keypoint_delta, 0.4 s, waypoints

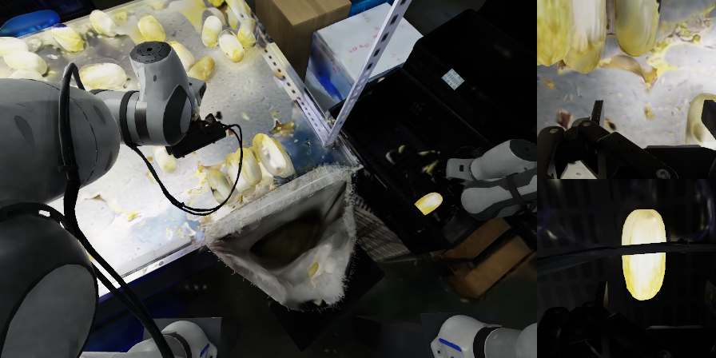R 606 917 315, 0 100 0, 49 0 -87, 88. L -200 692 383, 0 100 0, -88 0 -48, 88. Camera 830, 0 92 38, 100 0 0

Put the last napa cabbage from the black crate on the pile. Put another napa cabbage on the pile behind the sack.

R499508500503501496499500504 L365524528502500496498499502
